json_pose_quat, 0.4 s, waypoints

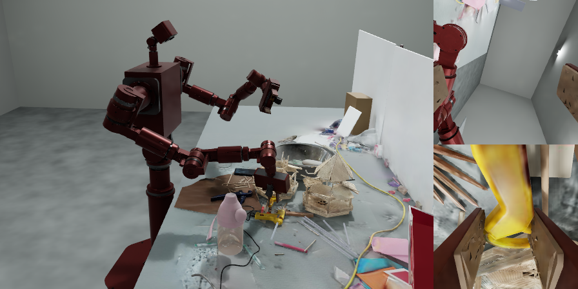R 572 -155 41, 11 32 -94, -95 32 0, 27. L 537 -56 438, 18 -98 -8, 31 -2 95, 74. Base. Head 1 55. Camera 630 -1761 868, -18 92 -34, 98 19 0
{"right": {"position": [0.572, -0.155, 0.041], "rotation": [0.139, -0.574, 0.801, 0.097], "gripper": 0.027}, "left": {"position": [0.537, -0.056, 0.438], "rotation": [0.678, 0.712, 0.177, -0.042], "gripper": 0.074}, "base": [0.000, 0.000, 0.000], "head": [0.015, 0.960]}

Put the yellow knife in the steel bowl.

{"right": {"position": [0.553, -0.179, 0.195], "rotation": [0.270, -0.622, 0.725, 0.123], "gripper": 0.021}}
